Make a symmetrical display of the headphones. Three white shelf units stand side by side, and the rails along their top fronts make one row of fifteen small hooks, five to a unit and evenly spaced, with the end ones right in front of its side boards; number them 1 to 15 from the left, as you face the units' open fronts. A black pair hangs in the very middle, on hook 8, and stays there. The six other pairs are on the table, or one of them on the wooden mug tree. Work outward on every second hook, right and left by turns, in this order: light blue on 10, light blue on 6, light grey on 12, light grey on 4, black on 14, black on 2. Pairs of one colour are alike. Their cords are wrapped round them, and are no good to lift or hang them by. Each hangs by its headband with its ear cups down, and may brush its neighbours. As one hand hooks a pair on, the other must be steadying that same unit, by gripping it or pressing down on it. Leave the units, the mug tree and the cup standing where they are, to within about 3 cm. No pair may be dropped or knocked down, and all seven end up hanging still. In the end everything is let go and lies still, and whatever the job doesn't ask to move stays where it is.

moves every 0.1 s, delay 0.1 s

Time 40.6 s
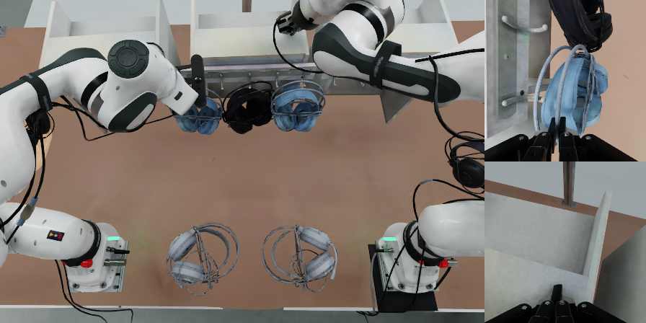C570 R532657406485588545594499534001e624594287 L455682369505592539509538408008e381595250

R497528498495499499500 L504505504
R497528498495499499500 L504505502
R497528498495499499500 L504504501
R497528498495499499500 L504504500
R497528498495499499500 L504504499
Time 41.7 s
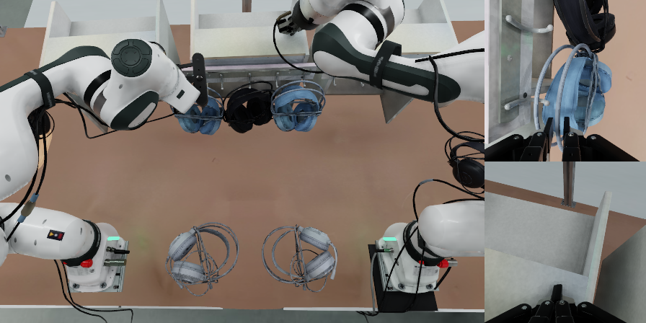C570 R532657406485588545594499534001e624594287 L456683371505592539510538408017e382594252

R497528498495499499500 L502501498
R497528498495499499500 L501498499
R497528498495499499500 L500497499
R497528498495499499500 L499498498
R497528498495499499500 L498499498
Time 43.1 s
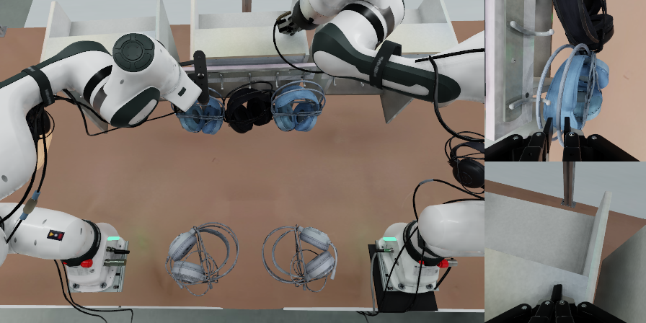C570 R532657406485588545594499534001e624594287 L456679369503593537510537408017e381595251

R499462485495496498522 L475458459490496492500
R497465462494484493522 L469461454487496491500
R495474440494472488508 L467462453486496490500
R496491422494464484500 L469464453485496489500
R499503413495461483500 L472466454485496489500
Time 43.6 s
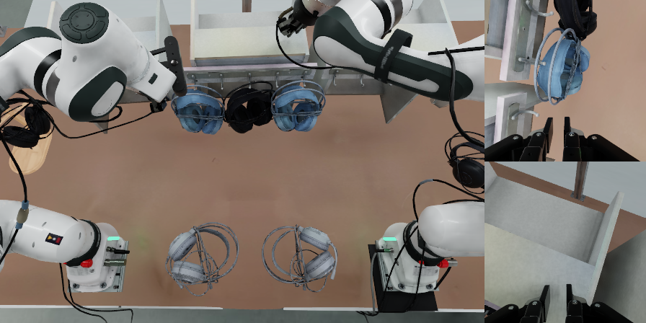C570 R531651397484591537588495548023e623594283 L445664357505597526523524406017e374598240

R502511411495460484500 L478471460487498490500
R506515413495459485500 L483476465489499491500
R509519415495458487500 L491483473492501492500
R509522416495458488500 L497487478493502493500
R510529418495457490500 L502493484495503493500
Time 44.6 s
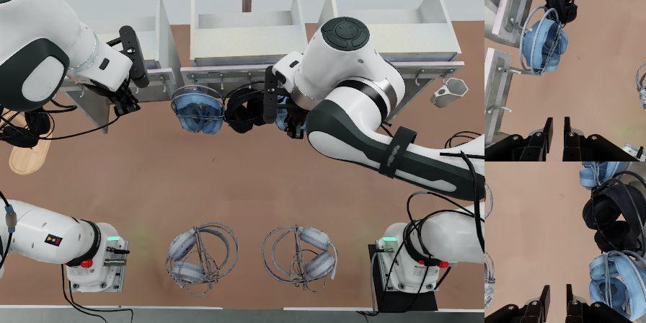C570 R530675337491599509498491600023e629594257 L433653344510599511533507406017e368602232

R509559429494458500500 L506498494499504495500
R507560430493458502500 L503498496499503497500
R502559431493458503500 L501499498
R496558431492458504500
R486559432492458505500
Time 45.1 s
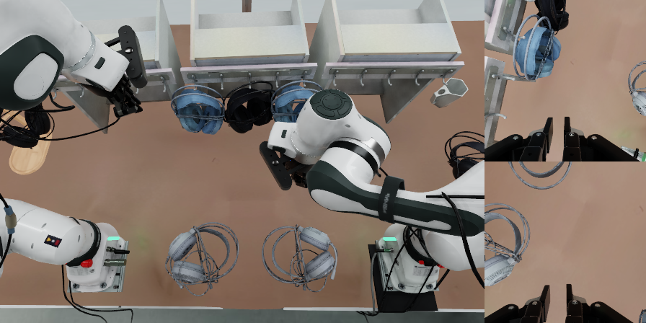C570 R532700311493600496448500585023e633594256 L435652342515598509530504405017e366602232

R477561431491458505500
R468562432490459505500
R461563432489460506500
R460557438488465506500
R462551445489469505500
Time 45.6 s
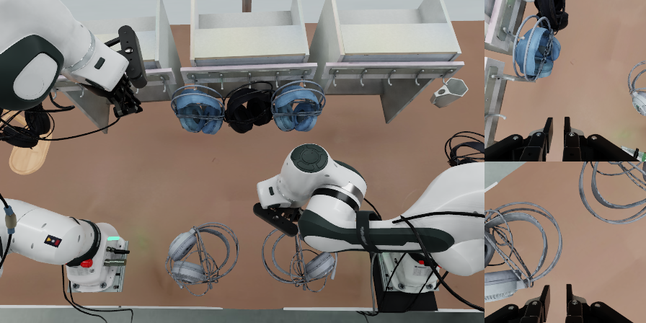C570 R527720289493599488415501553023e628593265 L435652342515598509530504405017e366602232

R468536460491476504500
R472525471493481503500
R480512483495488503500
R486503490497492502500
R490498495498494502500
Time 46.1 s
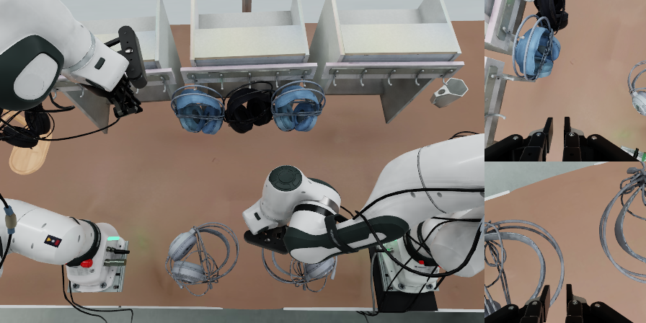C570 R519736274494597476404501528023e612596282 L435652342515599509530504405017e366602232

R493495497500495502500
R494496497500496501500
R494496497500496501500
R495497497500497501500
R497498498
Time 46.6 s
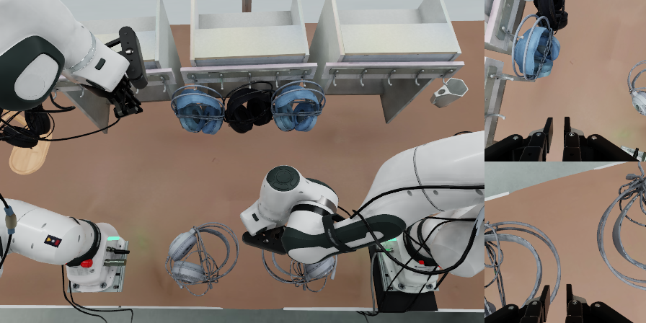C570 R517736273493597476403500525023e611597283 L435653342515599509529504405017e366602232

hold
hold
hold
hold
R502516492499497499500
R502531485499495499500
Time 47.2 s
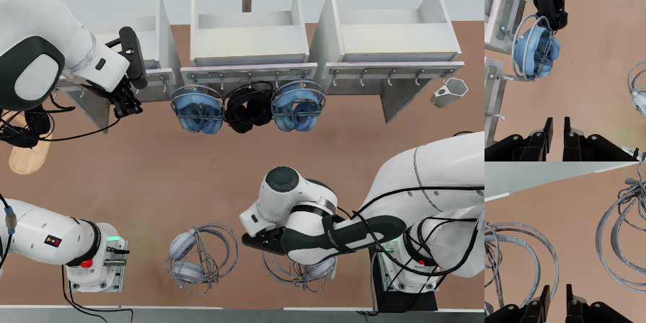C570 R516735273493597476403499523023e610597283 L435653342514599509529504405017e366602232

R500541482499495499500
R497547482
R496541486
R495532490499503501500
R494521493500504501500
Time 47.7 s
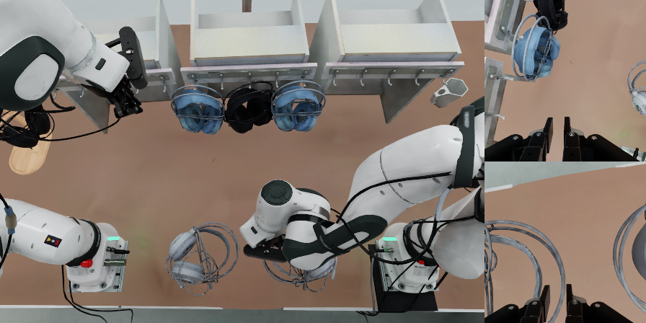C570 R518748268497597474401501515023e602602290 L435653342514599509529504405017e366602232

R494513496500504501500
R494510497501504501500
R494510497501504501500
R495511496501504501500
R495512495501504501500
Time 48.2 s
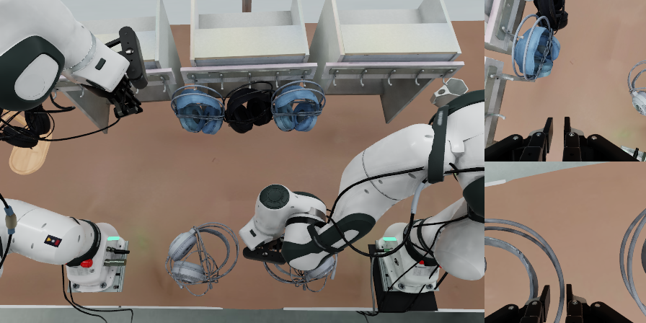C570 R517754266497596474401501515023e597605293 L435653342514599509530504405017e366602232

R495509496501504501500
R495506497501504501500
R495502498501504502500
R495500499501504502500
R496499500501504501500
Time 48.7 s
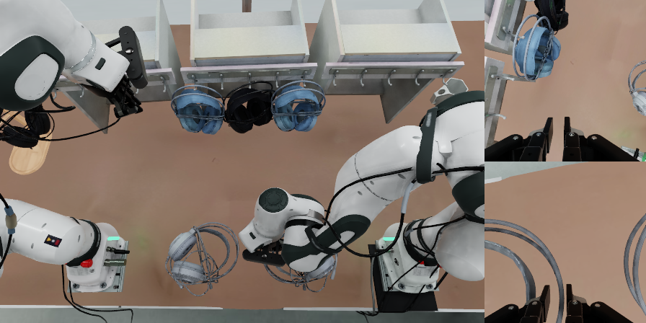C570 R517757265497596474401501515023e594607294 L435652342514599509530504405017e366602232

R497499500501504501500
R498500499501503501478
R499500499501502501478
R501500500500501500479
R502500501500500500492
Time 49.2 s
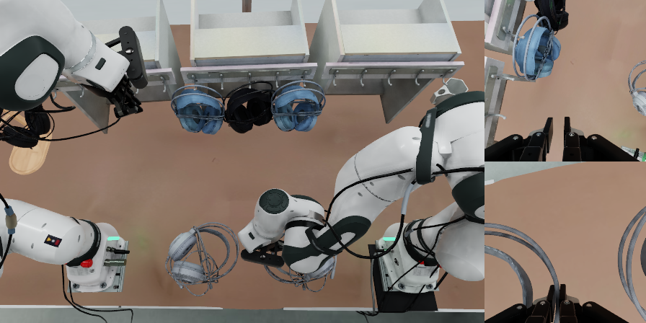C570 R515757265495597475402500518009e594607294 L435652342514599509530505405017e366602232

R502500501500500500492
R502500501500500500492
R502500501
R502500501
R502500501
R502500501
R502500501
R502500501
R502500501
R502500501
R502500501
R502500501
R502500501
R502500501
R502493501 L509499504501500499483
R502485502501500500492 L518497509502499497483
R502470502503500499492 L541494521502498495484
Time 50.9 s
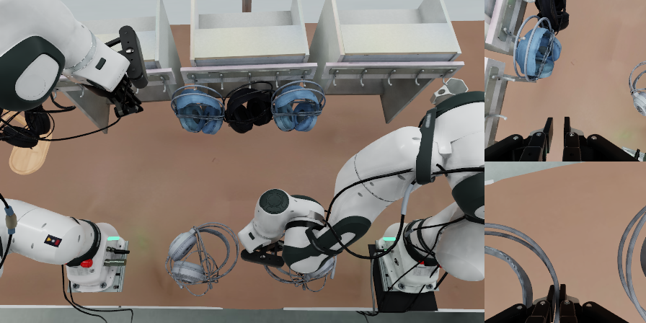C570 R515757265495597475402500518009e595607293 L436652343515598510530506405010e367602232

R502454502504500499492 L562492530502498492500
R509438502507500498492 L579491540501498490500
R515428502508501498492 L589490547500498490500
R525424502510501497492 L594490551499498489500
R533425503512501497492 L597490552499498488500
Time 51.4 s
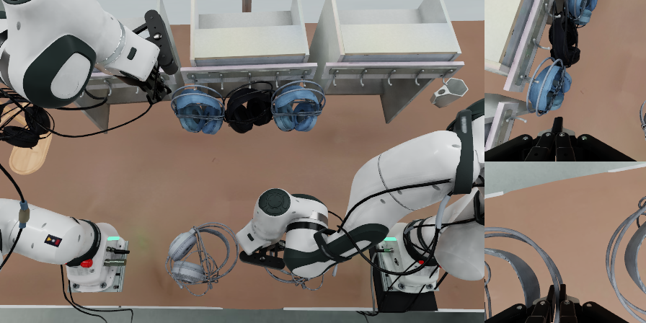C570 R515744265496598479402499518009e604601286 L456648352524595521534512407000e371598240

R540427503513500497492 L599491550499498487500
R542428503512500498492 L599493548499498486500
R543429502511500498492 L599495545500498486500
R543428500510499499492 L598497545501498486500
R543428498508498500492 L598498544501498486500
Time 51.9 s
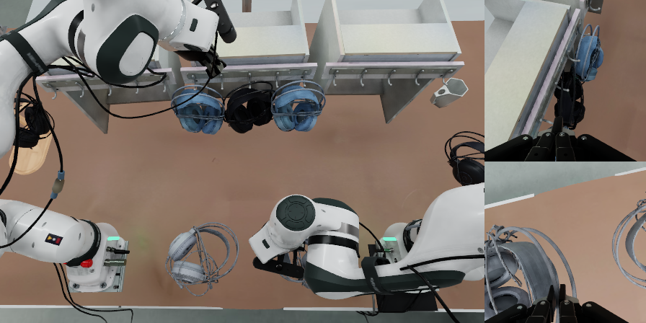C570 R526720266499600492402501520008e628593264 L490645368539588527540510409000e382593263

R544427497505498500493 L598500543501498486500
R546427503504501501493 L599500542501498485500
R548427509503503502493 L600500541501498484500
R549433526502511503494 L600499538501498484500
R550439540502518504494 L601498536500499484500
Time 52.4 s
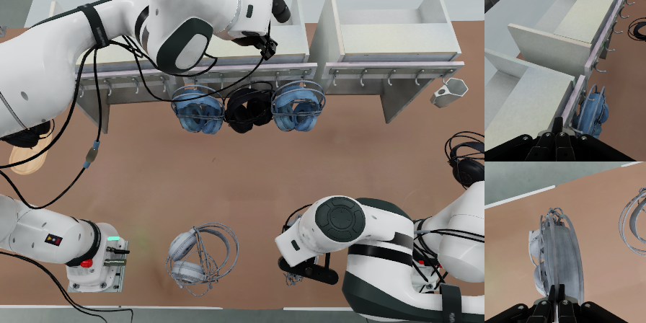C570 R541697270501600502403500525007e653598248 L521642382553577535546509412000e391596287

R549449553503525505494 L601497533500499484500
R549455563504530505494 L599496534501499484500
R551464569505533505494 L594502534501498486500
R553469570506534505494 L590508532501498487500
R556476568505534506494 L575522529501499491500
